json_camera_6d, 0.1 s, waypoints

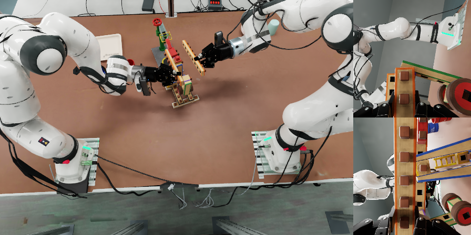R 98 -270 951, -93 35 -7, 14 55 82, 32. L 11 -199 956, 98 10 -15, 7 56 83, 32. Camera 1030, -1 -39 -92
{"right": {"position": [0.098, -0.270, 0.951], "rotation": [-0.324, -0.761, 0.562, 0.145, 0.547, 0.825], "gripper": 0.032}, "left": {"position": [0.011, -0.199, 0.956], "rotation": [-0.169, 0.824, -0.541, 0.070, 0.557, 0.827], "gripper": 0.032}}

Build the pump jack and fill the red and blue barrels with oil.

{"right": {"position": [0.089, -0.284, 0.951], "rotation": [-0.309, -0.772, 0.556, 0.105, 0.553, 0.826], "gripper": 0.001}, "left": {"position": [0.011, -0.199, 0.956], "rotation": [-0.167, 0.826, -0.539, 0.071, 0.555, 0.829], "gripper": 0.001}}
